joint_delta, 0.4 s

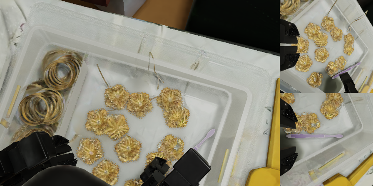R joints 27 -7 37 -114 -48 17 -74, 194 -65 72, 36 -20 -91, -50 -86 -1, 39. L joints 50 31 -5 -140 -12 43 -31, 178 170 123, 36 -41 -84, -76 -65 0, 5. Camera 162 5 977, 21 6 -98, 26 -96 0

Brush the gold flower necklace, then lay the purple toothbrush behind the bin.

R486483516504487484490501 L462519463523484519489495
